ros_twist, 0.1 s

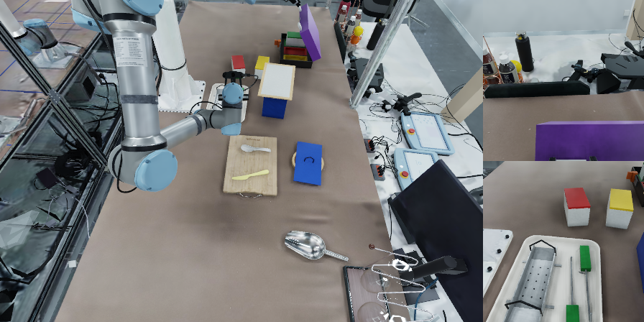R 323 -197 176, -7 70 -71, 100 9 -1, 45. L 665 608 270, 75 -4 -66, -6 -100 0, 35. Camera 419 -1121 994, -3 57 -82, 100 7 1

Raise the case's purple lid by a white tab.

right_twist: {linear: {x: 0.000, y: 0.000, z: 0.000}, angular: {x: 0.00, y: 0.00, z: 0.00}}
right_gripper: {position: 0.045}
left_twist: {linear: {x: 0.052, y: 0.002, z: 0.022}, angular: {x: 0.02, y: 0.22, z: 0.01}}
left_gripper: {position: 0.000}
